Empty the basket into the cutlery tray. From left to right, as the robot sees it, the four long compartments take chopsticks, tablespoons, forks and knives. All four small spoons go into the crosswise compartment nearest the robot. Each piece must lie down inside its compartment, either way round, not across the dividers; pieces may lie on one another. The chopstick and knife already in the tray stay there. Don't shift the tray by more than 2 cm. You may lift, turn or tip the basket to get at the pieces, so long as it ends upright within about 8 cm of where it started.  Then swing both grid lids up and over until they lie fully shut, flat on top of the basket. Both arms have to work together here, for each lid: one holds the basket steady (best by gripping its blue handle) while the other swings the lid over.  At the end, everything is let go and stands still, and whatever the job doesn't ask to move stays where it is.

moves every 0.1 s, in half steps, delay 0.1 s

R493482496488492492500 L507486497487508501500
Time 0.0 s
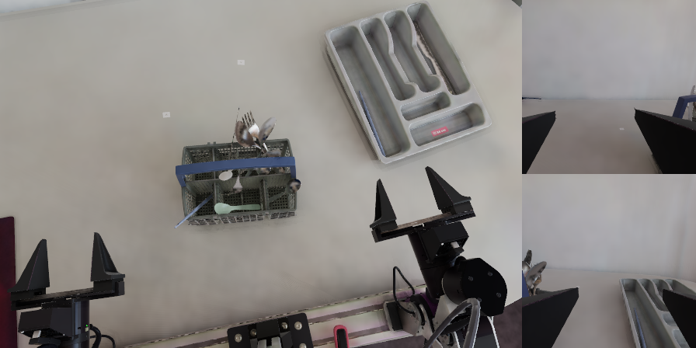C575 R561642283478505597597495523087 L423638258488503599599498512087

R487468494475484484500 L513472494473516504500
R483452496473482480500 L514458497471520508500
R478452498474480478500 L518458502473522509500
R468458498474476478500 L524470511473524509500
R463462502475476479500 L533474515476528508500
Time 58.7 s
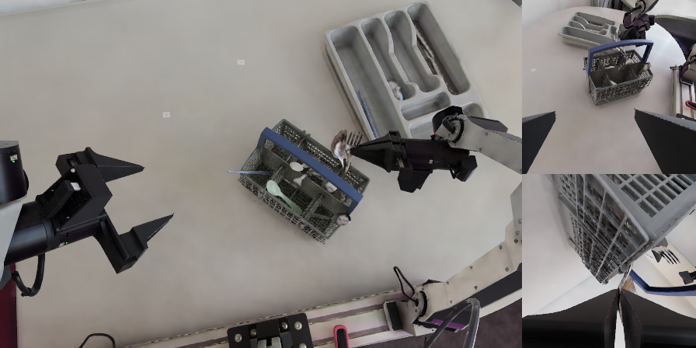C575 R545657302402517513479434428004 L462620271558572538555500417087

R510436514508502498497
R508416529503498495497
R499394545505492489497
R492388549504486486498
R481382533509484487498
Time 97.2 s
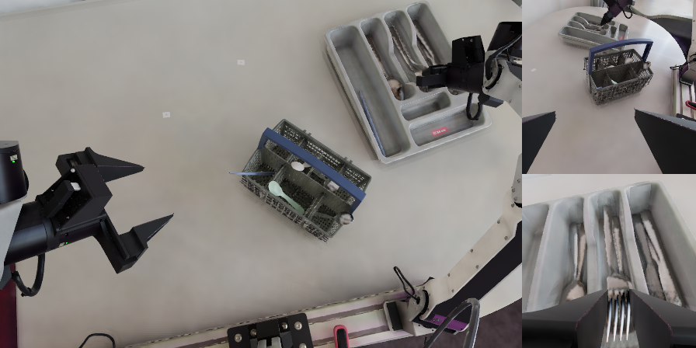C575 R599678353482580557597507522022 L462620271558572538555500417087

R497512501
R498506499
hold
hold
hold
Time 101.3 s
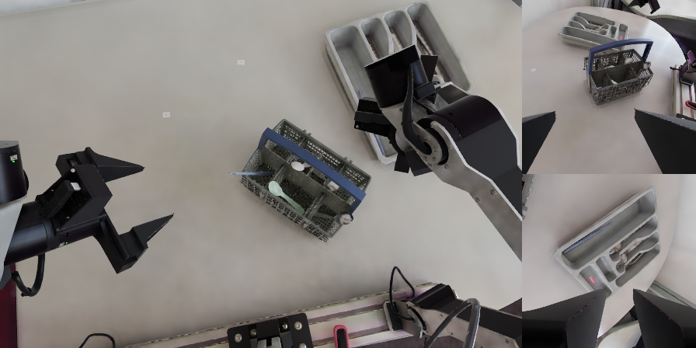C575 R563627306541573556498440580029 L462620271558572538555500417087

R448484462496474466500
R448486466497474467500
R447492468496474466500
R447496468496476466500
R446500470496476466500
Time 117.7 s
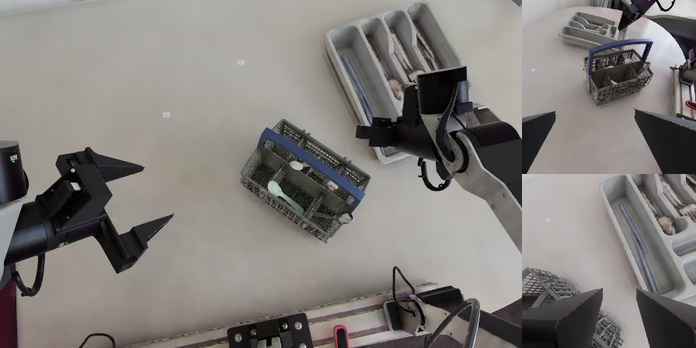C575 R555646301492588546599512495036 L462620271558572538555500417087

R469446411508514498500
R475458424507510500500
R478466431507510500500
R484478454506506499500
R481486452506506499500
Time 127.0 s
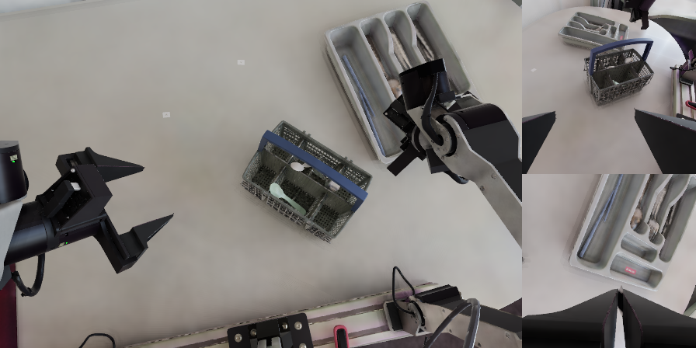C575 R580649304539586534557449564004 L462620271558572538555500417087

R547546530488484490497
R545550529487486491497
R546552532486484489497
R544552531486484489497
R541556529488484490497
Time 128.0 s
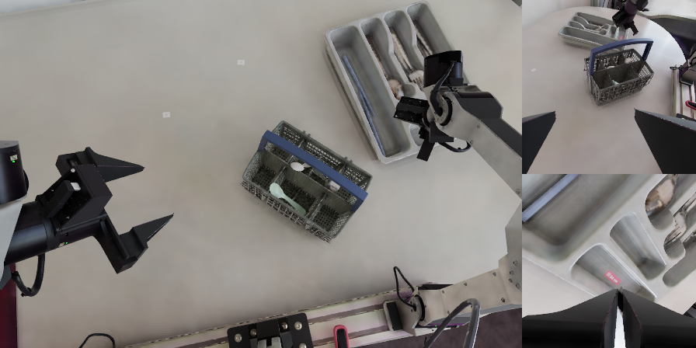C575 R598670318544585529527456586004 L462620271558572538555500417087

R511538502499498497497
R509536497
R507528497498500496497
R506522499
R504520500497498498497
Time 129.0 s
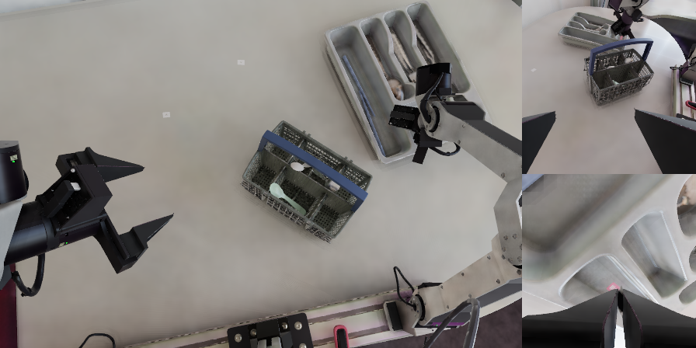C575 R600681319545584529524457587004 L462620271558572538555500417087

R503502499
hold
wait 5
R501502498500498500514
R501502498500498500511
R499500497500500500508
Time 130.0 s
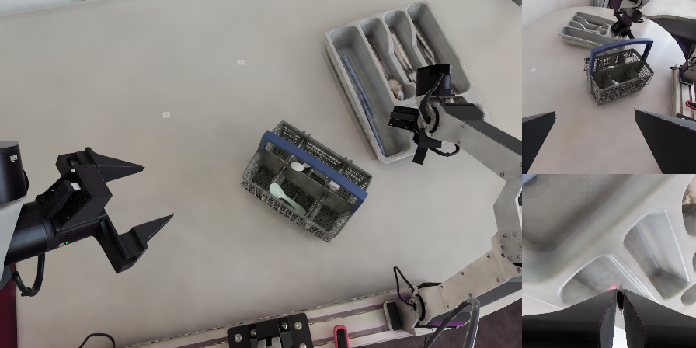C575 R601681319546584529523457587014 L462620271558572538555500417087

hold
hold
hold
R483466494498508503500
R467430488494516506500
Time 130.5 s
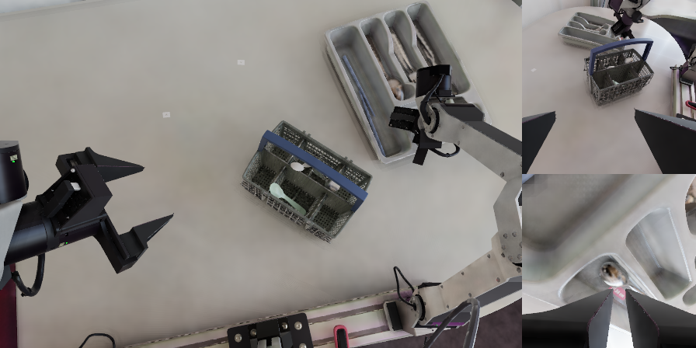C575 R600681317545586525527460588014 L462620271558572538555500417087

R455414499497522508500
R452420507498530511500
R453442503494532513500
R455458504493532515500
R456470502491532513506
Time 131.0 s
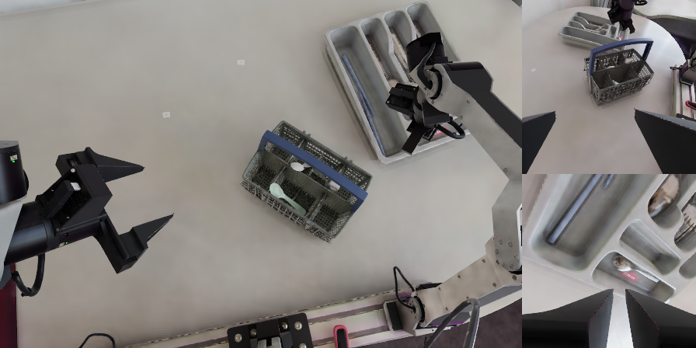C575 R590665314541591508554469578014 L462620271558572538555500417087

R458476502491532513506
R458480499491532513508
R460482496491534513505
R461484494490532515508
R462486492490532515506
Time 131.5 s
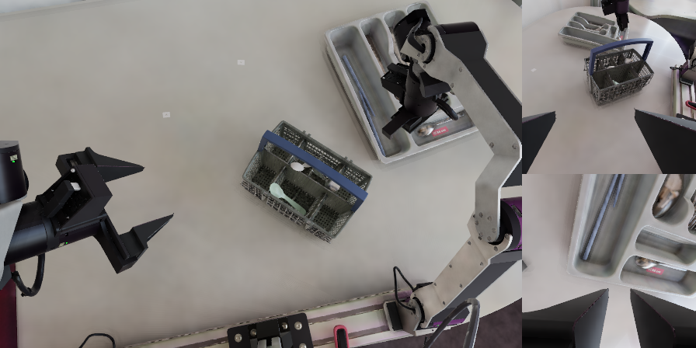C575 R580661312529595489578483560026 L462620271558572538555500417087

R464488486491534513500
R464490482491534513500
R465492477491534513500
R466494475491534513500
R468496472490534515500
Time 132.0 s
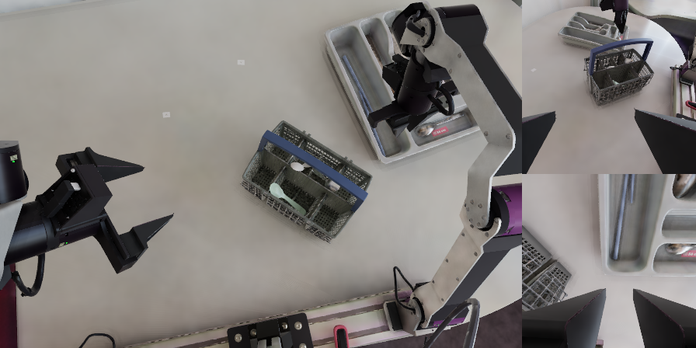C575 R570659307512596475594497533029 L462620271558572538555500417087

R471496472490534515500
R475494469490534515500
R476494468489534514500
R476492470489536514500
R475492472489536514500
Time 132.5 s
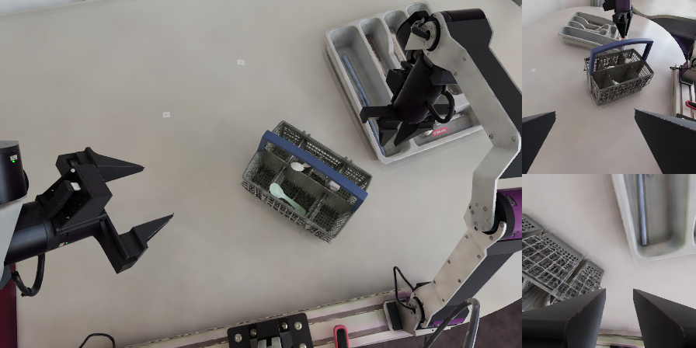C575 R562658300490594466599512503029 L462620271558572538555500417087

R477490473490536512500
R474490474489534514500
R473490475489534514500
R475490476489536514500
R476490478489536514500
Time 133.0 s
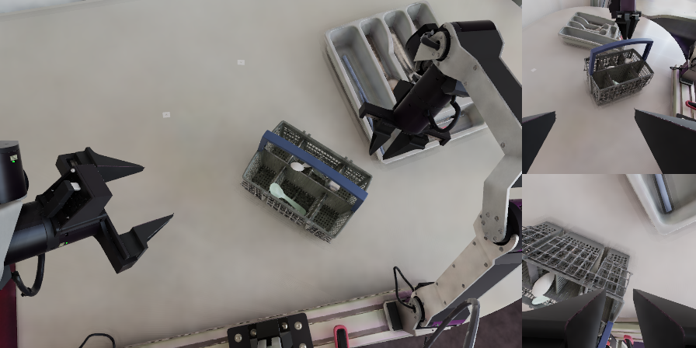C575 R555655295467587463593522470029 L462620271558572538555500417087

R476490478490534512500
R475490479490534512500
R475490479490534515500
R487494487495520508500
R490494486494518506500
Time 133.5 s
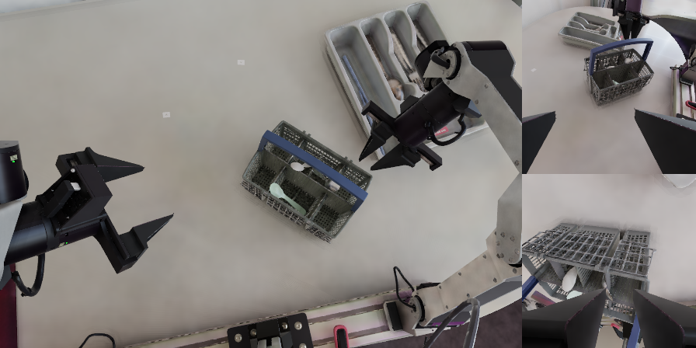C575 R549653290449580467579527445029 L462620271558572538555500417087

R483492489495522508500
R484492487493522510500
R493496493497512505500
R493496493497510505500
R490494493496514507500
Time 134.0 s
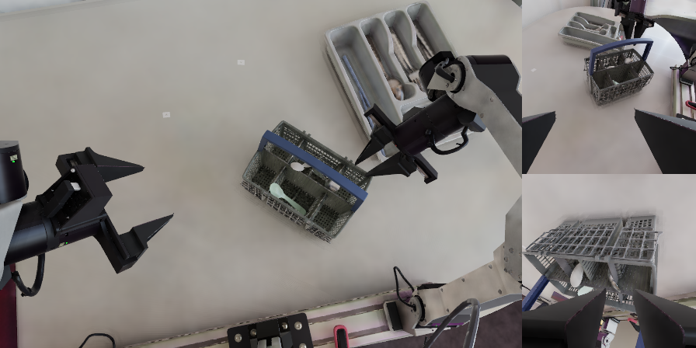C575 R546652288440575471569528433029 L462620271558572538555500417087

R489494491496518507500
R489494491496518507500
R491494492497512505500
R498496496
hold
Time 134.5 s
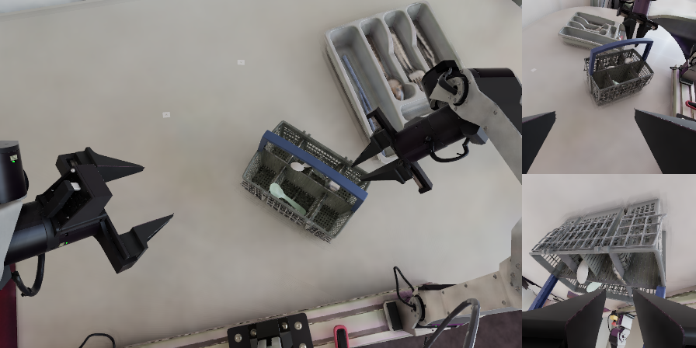C575 R544651287435571475560528425029 L462620271558572538555500417087

hold
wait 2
R486516496
R473532487
R469536482
R471530482
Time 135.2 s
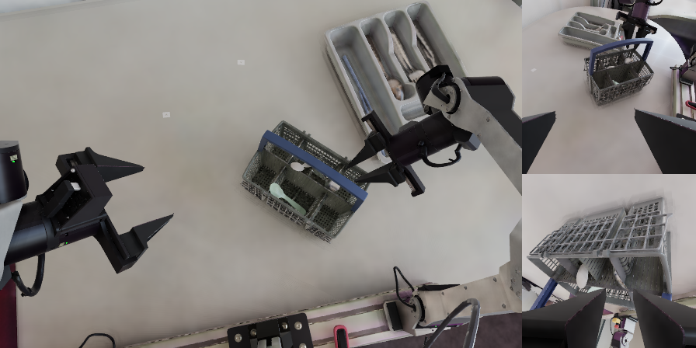C575 R541655286434571476558529424029 L462620271558572538555500417087

R475526486
R477522488
R487514491
R493504496
R486498503
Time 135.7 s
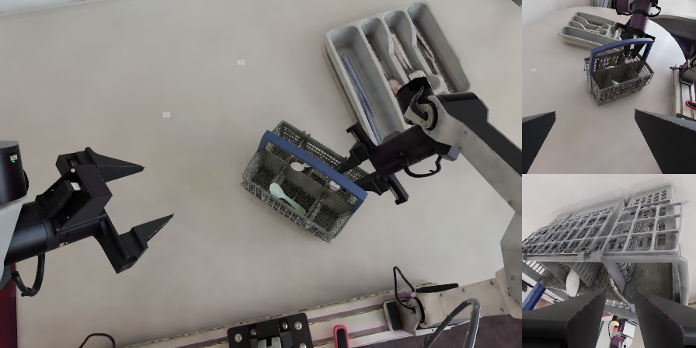C575 R537659284434571476559529424029 L462620271558572538555500417087

R476494511
R471494515502496501494
R471492519503496499494
R472496518500498500492
R475498517502498501495
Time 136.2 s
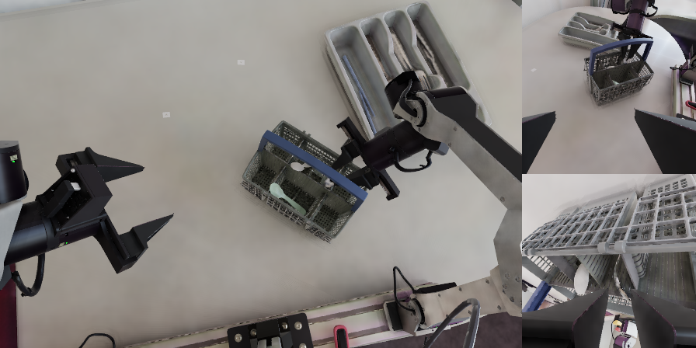C575 R532658287434571475559528424022 L462620271558572538555500417087

R482512512
R489524510
R493518503
R497510498
R497504498498498499480
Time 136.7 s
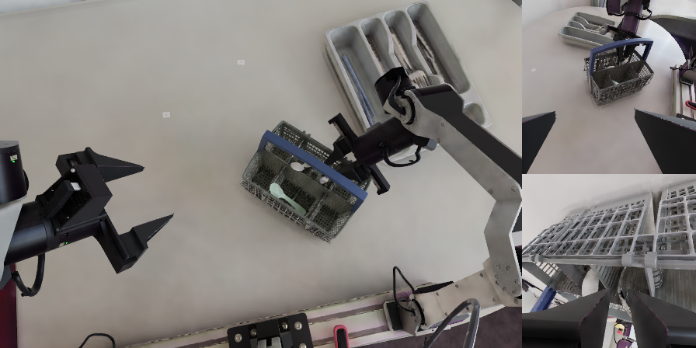C575 R530660289434571476559530425020 L462620271558572538555500417087

R497502498498498499480
R497502498498498499492
hold
hold
hold
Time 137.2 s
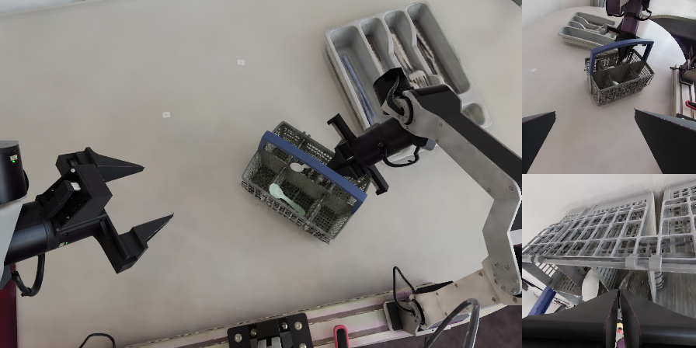C575 R529661289434571476559530425003 L462620271558572538555500417087

R502484501499500497498
R505466503502500494498
R502440508504498493498
R501422513507498493498
R500406514507498493498
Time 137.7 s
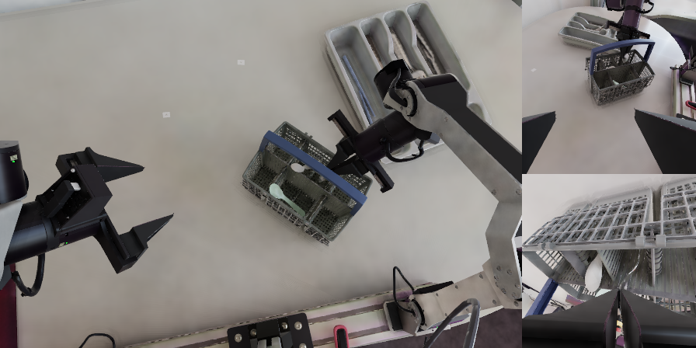C575 R530652288438574473562525425003 L462620271558572538555500417087

R500394514507500493498
R512392515512502493498
R523394512516504494498
R518432512514504497498
R509468508509504501498
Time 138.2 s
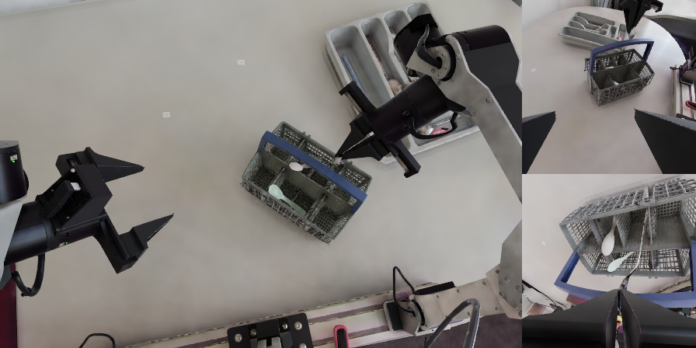C575 R532630290442579479563526427003 L462620271558572538555500417087

R504494505
R503498502
R503498502
R503498502
hold
hold
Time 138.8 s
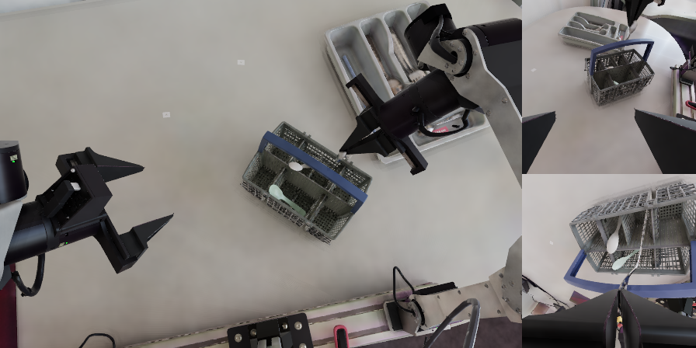C575 R532630290442579480562527426003 L462620271558572538555500417087

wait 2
R527510513505500489498
R555518526510502478498
R560518529510502478498
R555524529509502479498
R556534527507502478498
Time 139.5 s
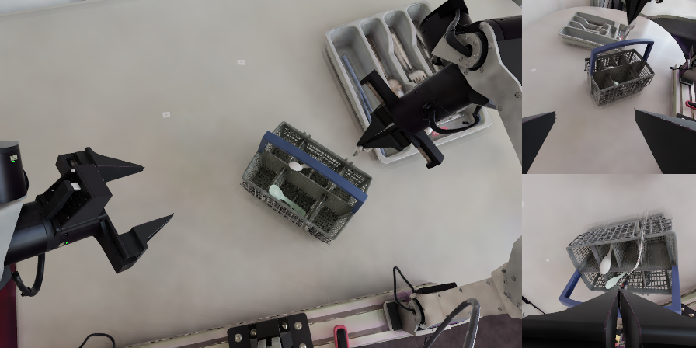C575 R543634295454588485565521427003 L462620271558572538555500417087

R560540529508500477498
R558542528508500477498
R556544527507502478498
R557546525505502477498
R559546526505502477498
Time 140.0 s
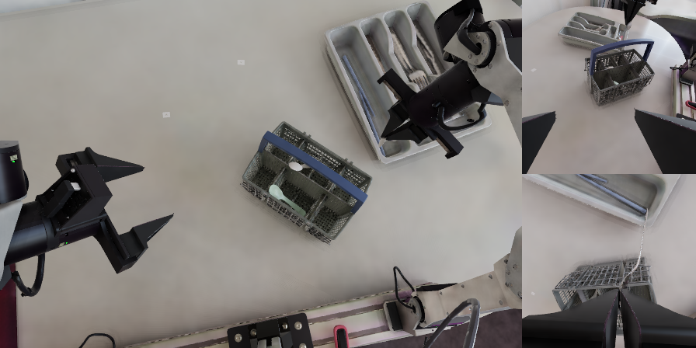C575 R557644302473596493567513427003 L462620271558572538555500417087

R556546527505500477498
R557546525505500477498
R557548525507500478498
R559548524507502478498
R559546524505502477498
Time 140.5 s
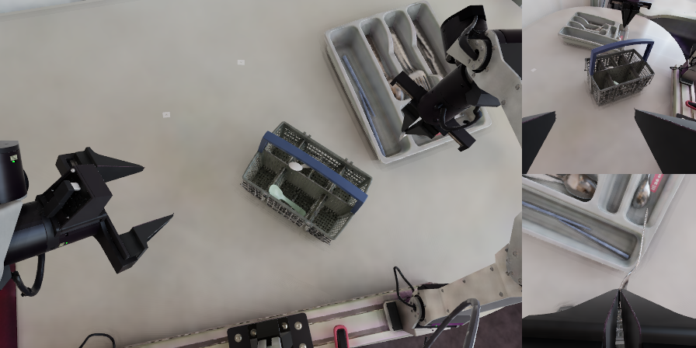C575 R572655309493600500568505427003 L462620271558572538555500417087

R557546523505502477498
R556548524505500477498
R556548524504500479498
R554552523505502477498
R554554523506502476498
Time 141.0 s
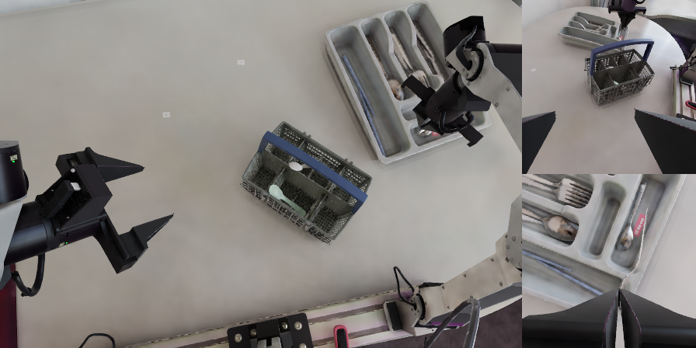C575 R586665316513599506567496426003 L462620271558572538555500417087

R546552518506500480498
R530536510503500488498
R519534503501500491498
R514534504500500493498
R512536503500500493498
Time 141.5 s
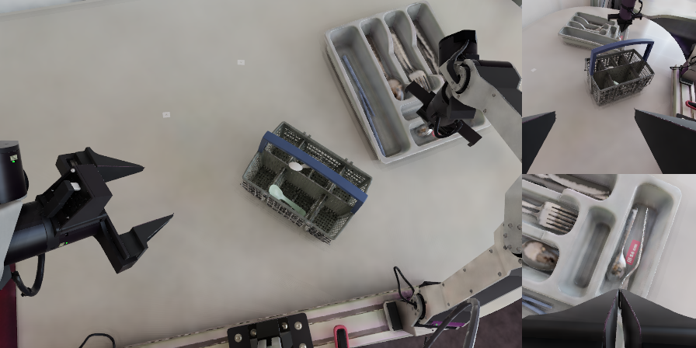C575 R594675319525596510566491425003 L462620271558572538555500417087

R511532502
R508526503500500496498
R508520503
R506518502500500496498
R508516503
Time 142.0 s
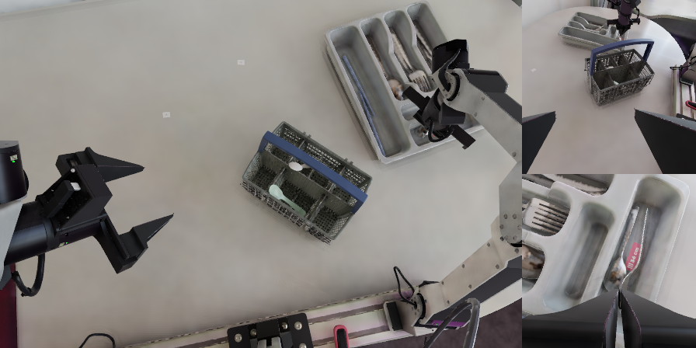C575 R596680320528595511565489425003 L462620271558572538555500417087

R506518502
R506516502499500497498
R506510499
R503504499
hold
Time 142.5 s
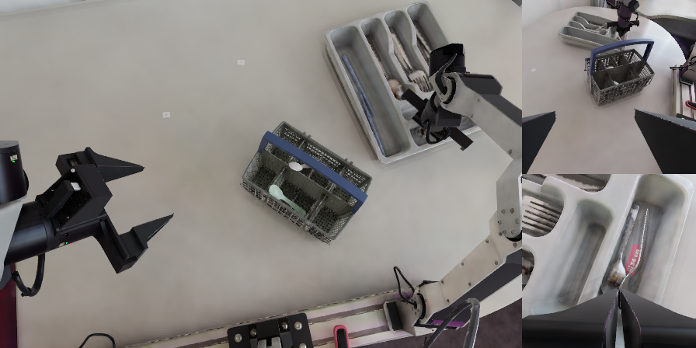C575 R596683320529595510565488425003 L462620271558572538555500417087

hold
R502502501501498498514
R502502501501498498511
R500502500500500500507
hold
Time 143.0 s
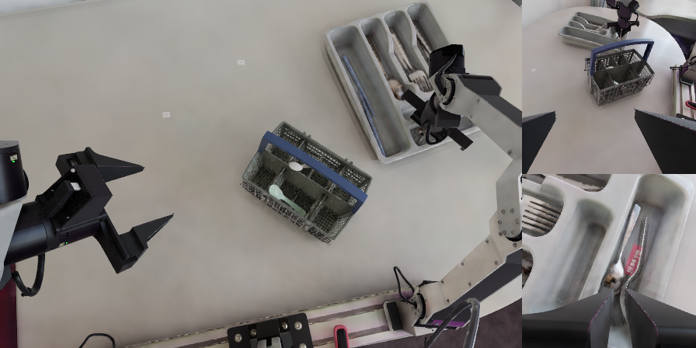C575 R597683320530595511565488425013 L462620271558572538555500417087

hold
hold
R484466495499500502500
R468432491495498504500
R437416490493496510500
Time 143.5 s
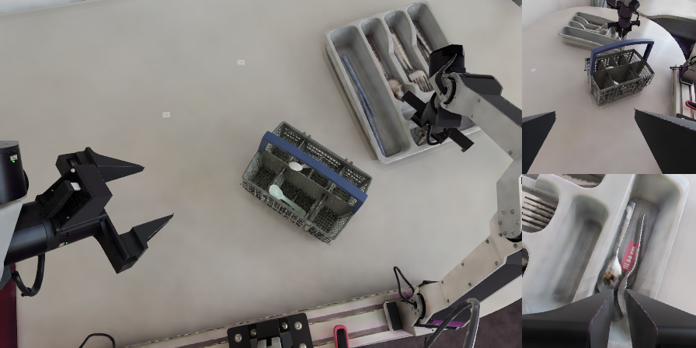C575 R595679317529595506565485425013 L462620271558572538555500417087

R412418493493494515500
R409442489490492515509
R418462490490492512509
R425472487490494512505
R422476485489494514510
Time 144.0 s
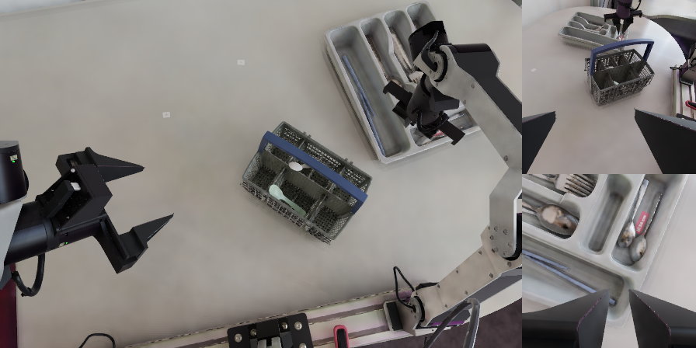C575 R576666314518598498569486429021 L462620271558572538555500417087

R423478483489494514510
R423480483489494514505
R424478482490494515500
R424478482490494515500
R425476480491494513500
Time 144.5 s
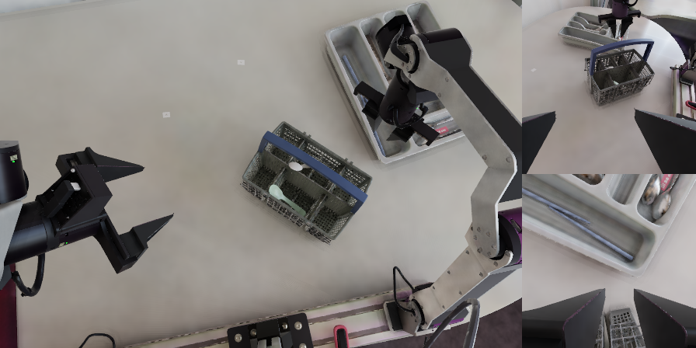C575 R558661308506599489574488434031 L462620271558572538555500417087

R425478480491494513500
R423480479490494515500
R423480479490494515500
R451488487495496508500
R451488487496496509500
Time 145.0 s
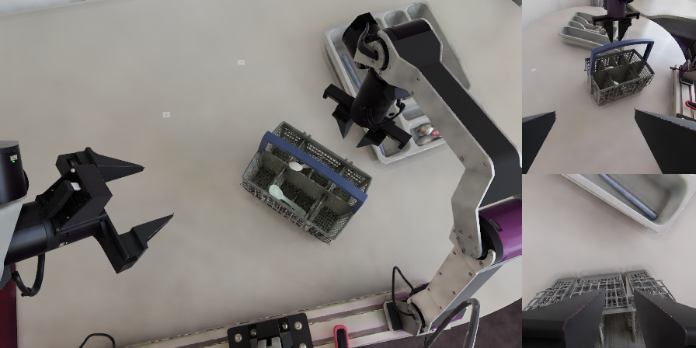C575 R542657304496598482578492438031 L462620271558572538555500417087

R439486480493496515500
R429484478492494516500
R450488485496496509500
R462490489497498508500
R463490488496498509500
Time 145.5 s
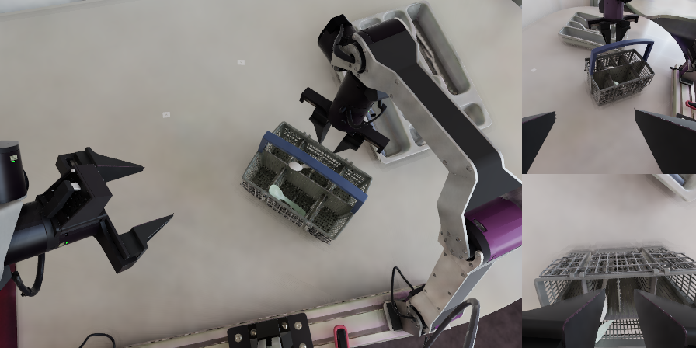C575 R531654300487597478580497440031 L462620271558572538555500417087

R461490487496498509500
R467492488497498505500
R473494490497498505500
R477496492
R481496492498498503500
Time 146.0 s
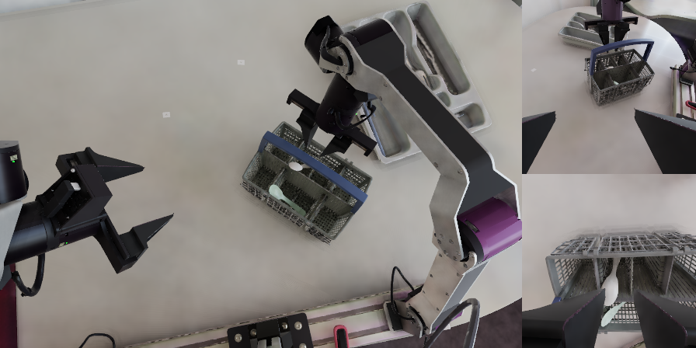C575 R524652298483595475581499441031 L462620271558572538555500417087

R481494492500498504500
R479494491498498506500
R481494492
R486496496
R492496497
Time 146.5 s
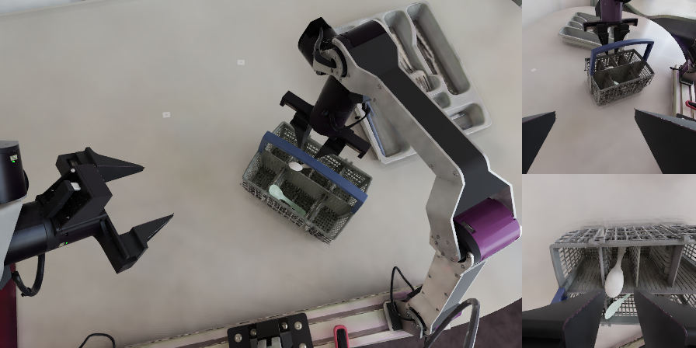C575 R521652297481595474581501442031 L462620271558572538555500417087

R494498498
R494498498
R494498498
R494498498
R497498498
R498500499
hold
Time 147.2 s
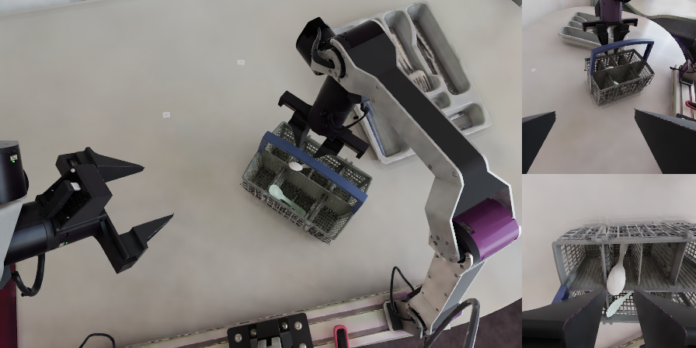C575 R520651297480595474581501442031 L462620271558572538555500417087

hold
R490518493495498504505
R483534486490498508505
R486536489490496505500
R495534490493498500500
R495528492
R495526490
